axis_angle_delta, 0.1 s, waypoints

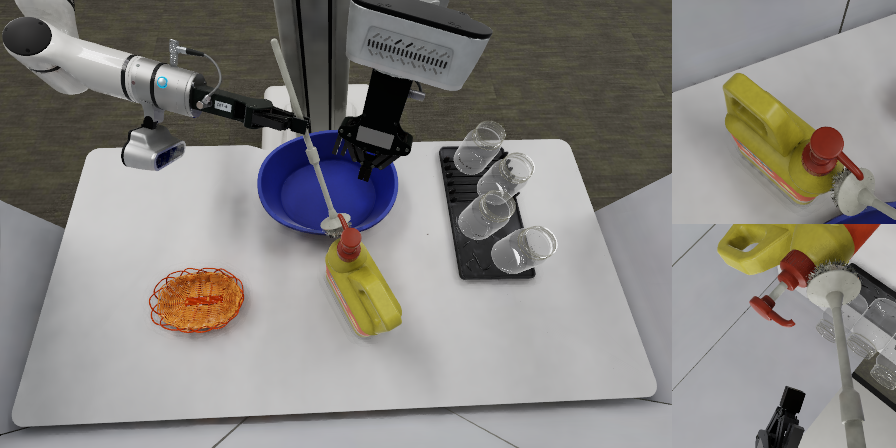R 364 -19 300, 22 96 -16, -75 6 -66, 16. L 434 68 287, 35 -15 -93, -34 -94 2, 0. Camera 648 13 650, -36 3 -93, 4 100 2

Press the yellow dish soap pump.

right position: -0.1 0.0 0.0; rotation: 0.97 0.17 -0.17 0.3; gripper: 0.0
left position: 6.1 -1.8 -0.9; rotation: -0.27 -0.96 0.07 10.3
